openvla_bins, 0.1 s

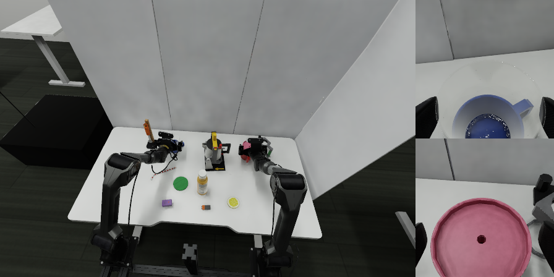R 238 42 1056, -5 -36 93, 100 -2 5, 100. L -200 16 1092, 18 -33 93, 98 18 -12, 91. Camera 938, 3 -63 -77

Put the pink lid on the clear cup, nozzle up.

128 128 128 128 128 128 164 128 128 128 128 128 128 231
